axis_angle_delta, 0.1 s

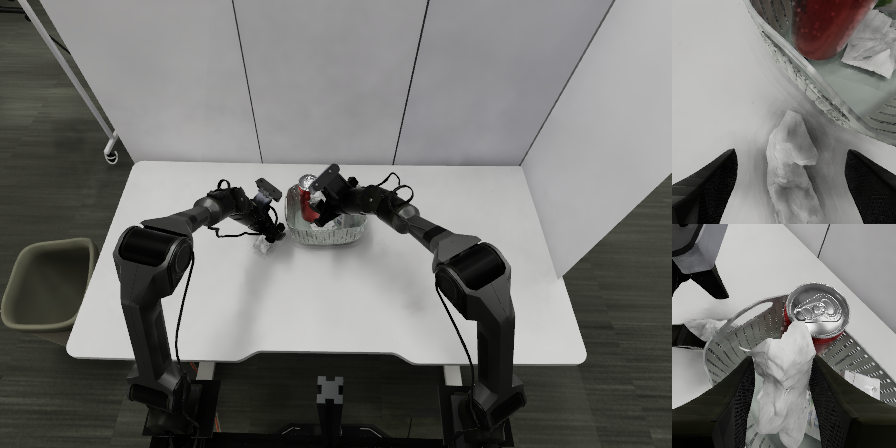R 447 40 152, 47 60 -65, 83 -55 10, 38. L 428 170 57, 30 -25 -92, -64 -77 0, 77. Camera -146 -15 959, 55 1 -84, 3 -100 1

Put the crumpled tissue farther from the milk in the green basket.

right position: -0.1 0.6 -4.0; rotation: -0.38 0.92 0.12 2.9; gripper: 0.0
left position: -0.2 0.0 -2.9; rotation: 0.17 0.33 0.93 6.0
